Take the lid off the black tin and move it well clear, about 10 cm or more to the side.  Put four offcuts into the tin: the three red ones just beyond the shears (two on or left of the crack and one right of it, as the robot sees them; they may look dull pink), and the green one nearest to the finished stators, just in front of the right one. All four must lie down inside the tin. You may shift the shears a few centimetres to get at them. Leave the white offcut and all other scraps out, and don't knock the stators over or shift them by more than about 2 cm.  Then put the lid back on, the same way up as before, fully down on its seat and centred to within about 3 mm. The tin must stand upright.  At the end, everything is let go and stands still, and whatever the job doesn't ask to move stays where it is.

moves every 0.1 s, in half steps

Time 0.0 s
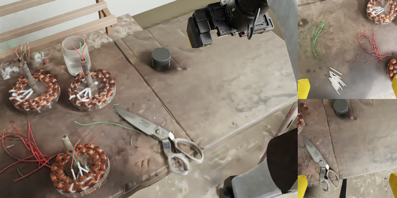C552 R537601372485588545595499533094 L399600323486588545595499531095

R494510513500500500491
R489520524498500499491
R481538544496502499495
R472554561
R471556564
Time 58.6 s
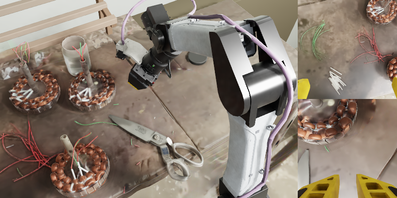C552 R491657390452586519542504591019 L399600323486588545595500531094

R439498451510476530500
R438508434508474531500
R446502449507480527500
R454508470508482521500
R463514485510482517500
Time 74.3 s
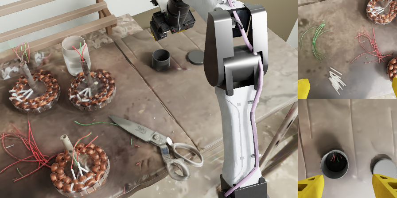C552 R519646428490591539591492541065 L399600323486588545595500531094

R583546528510532507530
R578546531512530508511
R575536534517528507500
R575524536519528507500
R565526533517526507500
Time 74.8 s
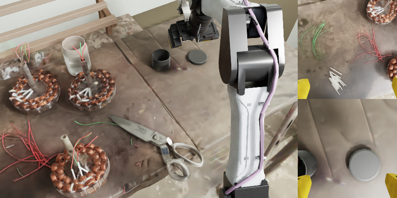C552 R535655431495590543597495522085 L399600323486588545595500531094

R550530529512522508500
R538536521508520507500
R529536517507516506500
R521536514505512506500
R514538510501510504500
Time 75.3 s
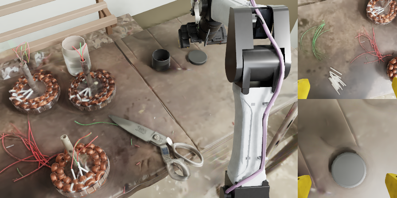C552 R542658433497588547599497512085 L399600323486588545595500531094

R506538508499510504500
R503544505494508505500
R501552502493508504500
R502558501491508504500
R502564499491508504500
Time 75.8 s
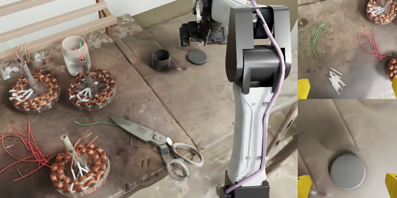C552 R543658433497588548600499508085 L399600323486588545595500531094

R502564501491506504500
R502558501491504502500
R502554501491504502500
R502552501493502502500
R502550501494502500500
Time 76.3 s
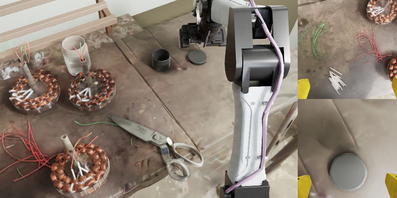C552 R543660433497588547600500506085 L399600323486588545595500531094

R502550501494502500500
R502546499494502500500
R503532497
R502512499
R501496502
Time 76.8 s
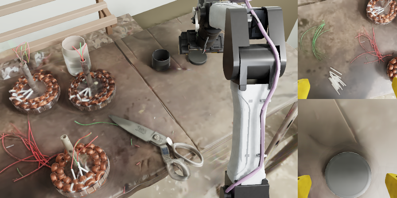C552 R543667433498590544600500506085 L399600323486588545595500531094

R501494502
R499494502
R500496500
hold
hold
R500496500
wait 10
R499512496496500501500
R500528492492500500500
R500536492490500499500
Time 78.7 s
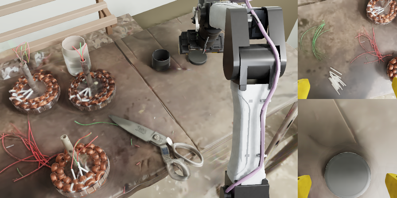C552 R543667433498590543600500506085 L399600323486588545595500531094

R500544492490500499500
R500546492490500499500
R500542494490500499500
R500534494492500500500
R500532494494500500500
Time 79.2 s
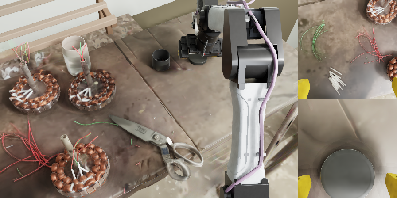C552 R543671432498592540600500506085 L399600323486588545595500531094

R499526496494500500495
R499524498496500501495
R499524498496500501492
R501524498496500501492
R501524498496500501492
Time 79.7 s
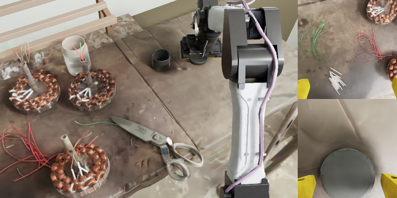C552 R543672432498592540600500505074 L399600323486588545595500531094

R501524498496500499492
R501520498496500499492
R500510500498500499492
R498506501500500500492
R498504501500500500492
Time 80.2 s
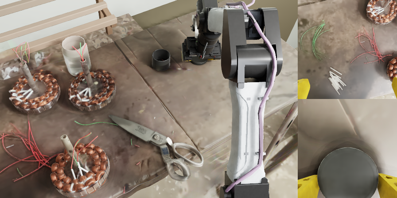C552 R543674431498592538600500505064 L399600323486588545595500531094

R498504501500500500495
R498504499500500500495
R498482501504500501506
R497462503508500500500
R498424508516500501500
R499388512525500501500
R490352514530498503500
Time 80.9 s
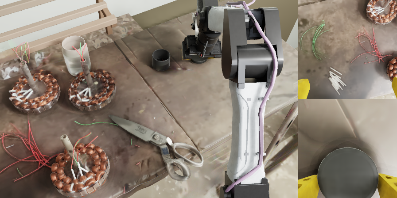C552 R543670432498591541600500505064 L399600323486588545595500531094

R480326511533496501500
R482358505527496501500
R459398492511490499500
R433434479495486496500
R425448472489484495500
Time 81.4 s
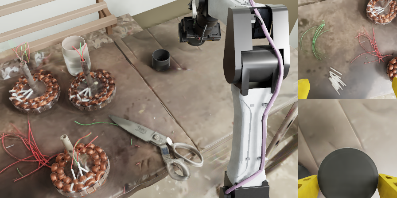C552 R537653433495587548599500510064 L399600323486588545595500531094

R416462465483482495500
R422486459475482493500
R434502456471484492500
R433508450469484491500
R438504449471484492500
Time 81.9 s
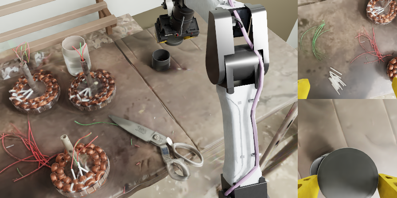C552 R519652429492593536597500523064 L399600323486588545595500531094

R443498452475486493500
R463492462481490494500
R482504468483494495500
R495512474487498496500
R498518477488498497500
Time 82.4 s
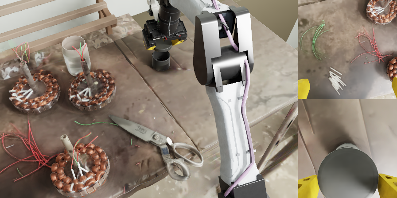C552 R512654425493596526596500529064 L399600323486588545595500531094

R497514480490498497500
R501512484492500498500
R501512484492500498500
R501512484492500498500
R501512484492498498500
